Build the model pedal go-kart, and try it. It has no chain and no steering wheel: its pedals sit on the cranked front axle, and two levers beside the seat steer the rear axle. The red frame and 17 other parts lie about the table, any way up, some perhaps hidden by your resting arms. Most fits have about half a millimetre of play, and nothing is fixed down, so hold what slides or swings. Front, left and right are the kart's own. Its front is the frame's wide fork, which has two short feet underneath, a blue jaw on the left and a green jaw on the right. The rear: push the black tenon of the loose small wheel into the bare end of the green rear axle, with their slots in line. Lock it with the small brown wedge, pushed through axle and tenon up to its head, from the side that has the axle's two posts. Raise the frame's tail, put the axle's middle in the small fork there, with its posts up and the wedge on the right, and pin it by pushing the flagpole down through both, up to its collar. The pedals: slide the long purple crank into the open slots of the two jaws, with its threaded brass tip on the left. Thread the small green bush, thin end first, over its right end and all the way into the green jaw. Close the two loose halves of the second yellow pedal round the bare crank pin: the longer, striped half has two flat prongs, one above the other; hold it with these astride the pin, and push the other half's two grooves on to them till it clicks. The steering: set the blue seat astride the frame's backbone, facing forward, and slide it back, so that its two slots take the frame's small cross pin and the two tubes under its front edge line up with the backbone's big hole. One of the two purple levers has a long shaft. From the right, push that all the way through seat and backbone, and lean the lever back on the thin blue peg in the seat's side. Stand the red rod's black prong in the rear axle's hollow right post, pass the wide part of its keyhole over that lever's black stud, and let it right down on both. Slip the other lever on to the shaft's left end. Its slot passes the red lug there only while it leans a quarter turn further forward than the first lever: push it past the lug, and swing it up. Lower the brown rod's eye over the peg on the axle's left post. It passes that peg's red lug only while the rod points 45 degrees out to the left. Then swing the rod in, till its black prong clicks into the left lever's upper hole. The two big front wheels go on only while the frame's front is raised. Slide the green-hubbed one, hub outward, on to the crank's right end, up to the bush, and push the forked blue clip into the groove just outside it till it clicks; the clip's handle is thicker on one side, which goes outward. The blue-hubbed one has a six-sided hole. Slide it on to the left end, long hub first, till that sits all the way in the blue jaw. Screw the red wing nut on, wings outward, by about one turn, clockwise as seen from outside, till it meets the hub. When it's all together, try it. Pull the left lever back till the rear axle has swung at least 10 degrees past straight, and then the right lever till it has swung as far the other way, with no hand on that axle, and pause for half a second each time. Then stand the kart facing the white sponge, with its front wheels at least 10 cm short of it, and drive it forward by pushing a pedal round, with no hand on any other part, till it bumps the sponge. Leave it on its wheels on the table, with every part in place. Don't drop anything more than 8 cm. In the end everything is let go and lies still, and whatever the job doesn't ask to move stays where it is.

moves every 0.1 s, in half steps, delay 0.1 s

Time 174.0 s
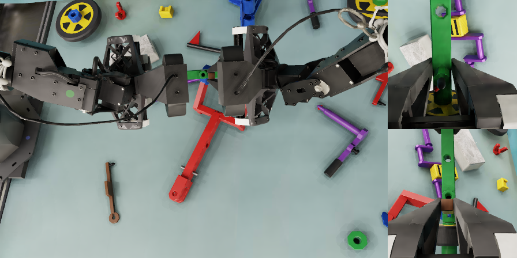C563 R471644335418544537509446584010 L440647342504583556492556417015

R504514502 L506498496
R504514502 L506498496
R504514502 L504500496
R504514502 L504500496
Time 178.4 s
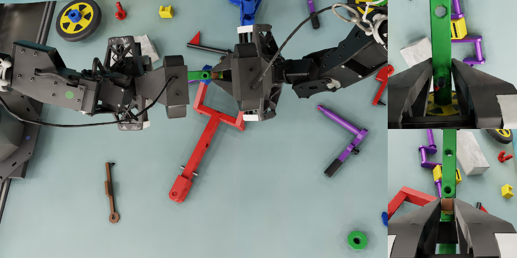C563 R471648338413539531506447584010 L441647341505583556491556418015

R498506504
R499506506
R499506506
R499506506
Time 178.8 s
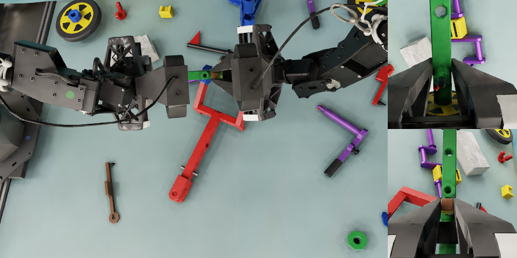C563 R471648338413539531506446584010 L441647341504583556491556417015

R498506504
R498506504
R498504504
R500504504
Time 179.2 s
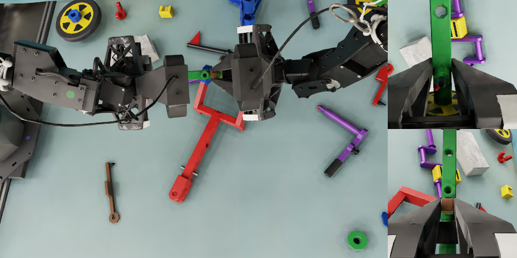C563 R471648338413539531506446584010 L441648341504583556491556417015

R500504504
R500504504
R500504504
R500506504
R500504504
R498504504
R498504504
R498502504
R498502504
R500504502
R498502502
R498502504
hold
R498502504
R500504502
R498504502500502498517
R500504502500502498517
R504498500500500500513
R506490497 L494502501
R510488495 L494502501
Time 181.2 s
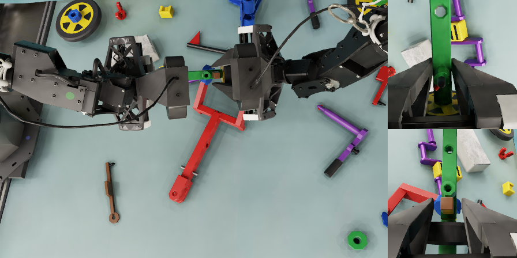C563 R471649338414540531506447585026 L441647341506583556491556418015

R516488495 L494502501
R519486490 L494502503
R523488490 L494502503
R521488490 L494502503
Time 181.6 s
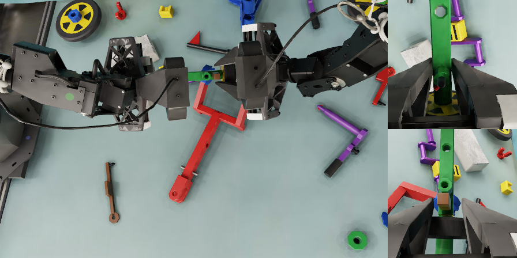C563 R474647338414540531506447585026 L441647341506583556490556418015

R515492491 L494502504
R513490491 L494500504
R515490491 L496500504
R517490488 L494500504
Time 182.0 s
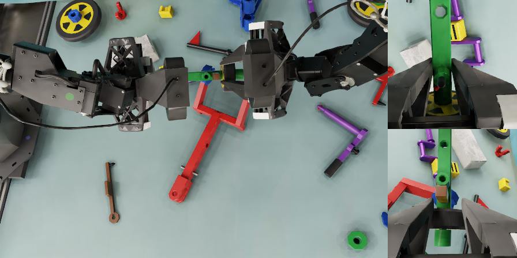C563 R476646337414539531507447585026 L441647341506583556490556418015

R517490488 L494500504
R511494489 L494500504
R505496490 L496500504
R503500490 L494500504
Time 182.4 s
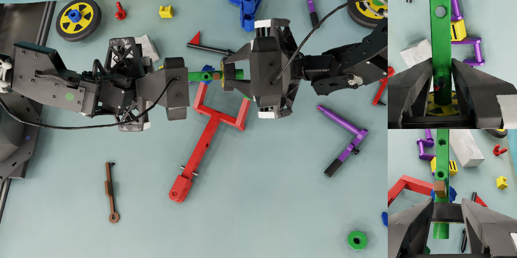C563 R478645337414539532507447585026 L441647341506583556490556418015

R501500490 L496500504
R501500490 L496500502
R501498490 L496500502
R501500490 L496500502
R501498490
R501498490
R501498490
R501498490
R501498490
R501498490 L498502502
R501500492
R500498496
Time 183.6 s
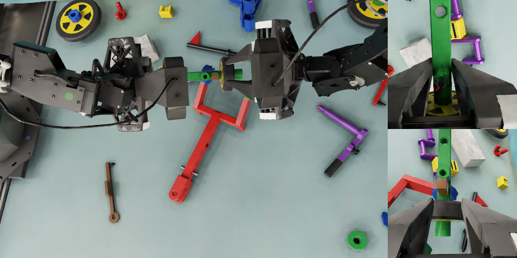C563 R478645336414539531507447585026 L441647340505583556491556418015

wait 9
L503496516
L505488532
L509474555
L512460567500500496490
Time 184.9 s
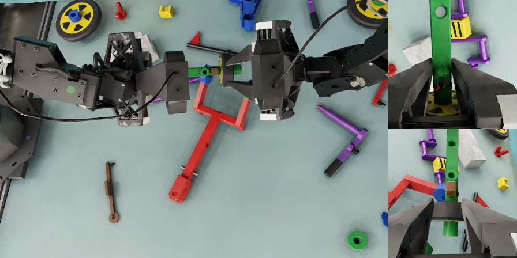C563 R479645336413539531506447584026 L441646345504583556490556418015

L515462553499500494490
L509446537499502488490
L504430526500504482490
L502422524500504480490
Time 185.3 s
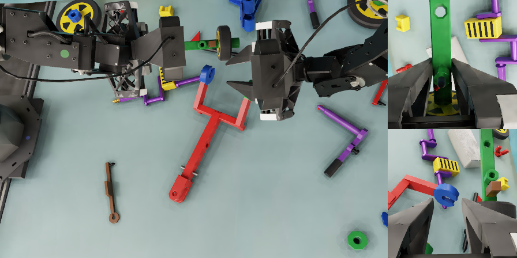C563 R479645336413539531506447584026 L441640353506583555493556417015

L496422518500502478490
L487422513500502478490
L488436505500504482490
L490456473492508481490
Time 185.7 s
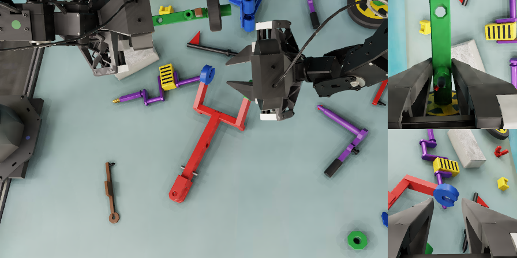C563 R479645336413539531506447584026 L440625356518582555500556417015

L489474445486514477490
L495486446488512483490
L500508434487514489490
L504526425483514493490
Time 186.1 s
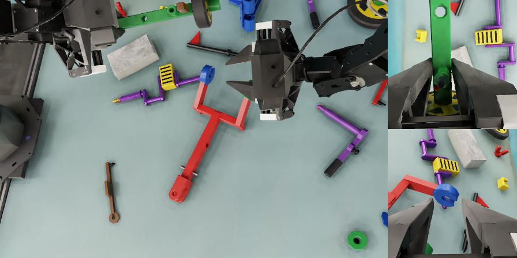C563 R479645336413539531506447584026 L438620350531582549503550414015

L505534415479516494490
L505526437486512495490
R506498497 L501530440488510497490
R512494497 L500536432484510499490
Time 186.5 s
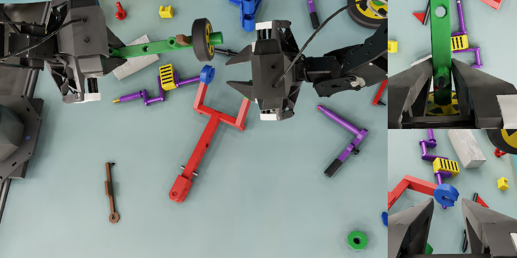C563 R479645336413539531506447584026 L438623339537585538499542409015

R516494497 L497544420482512500490
R514486501498506502500 L494546412482514500490
R511480507496510504500 L493548414482514502490
R509474511495512508500 L489548417480512502490
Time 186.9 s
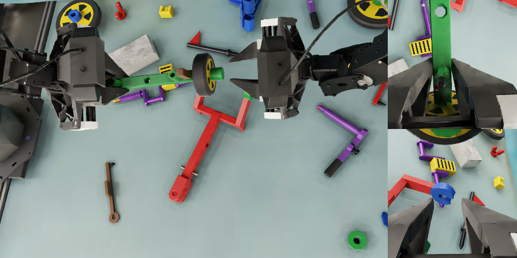C563 R481642336413538533508447584026 L437629327540587527494532406015

R505484508496508504500 L493536442488508503490
R495482516495512506500 L489538443488508503490
R486476525491518511500 L484546435486508505490
R477464534491522517500 L481552421482510506490
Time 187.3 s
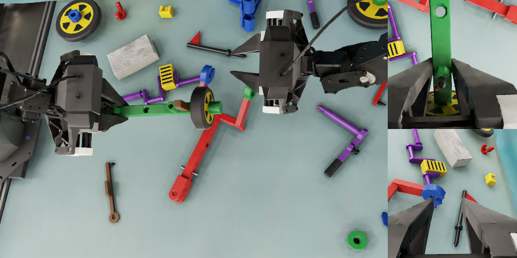C563 R481639338414536537516450585026 L436634317541589518491524403015

R480470524495516514500 L485542441489510507490
R480474526493516513500 L481542443489508507490
R476472530491520513500 L475548438487506507490
R475466536491522515500 L469554424485508507490
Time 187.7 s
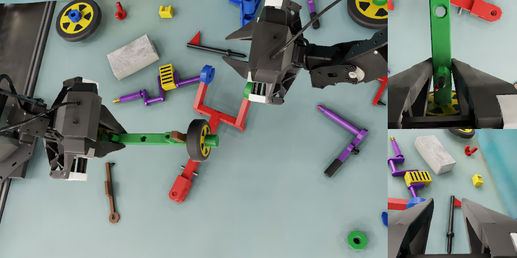C563 R479634342416531545530456585026 L433639307540591509487515402015

R480476524493516511500 L477542442489508507490
R482476526493516513506 L473542446489506509490
R481474532491522515506 L467546443487504509490
R479470534491522515500 L462548437487506509490
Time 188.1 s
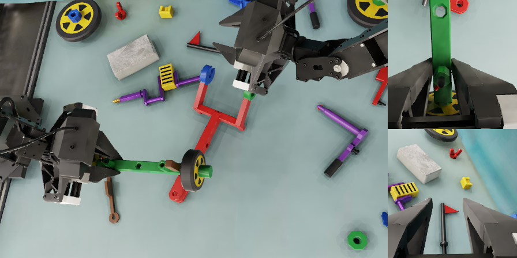C563 R477630347420527553542463583029 L429644298538592500485506401015

R481470540487526515500 L458548433487508509490
R482468546486532519500 L456550436487506509490
R484470548482536520500 L461544447489504509490
R486472545482536520500 L464538457491504509490
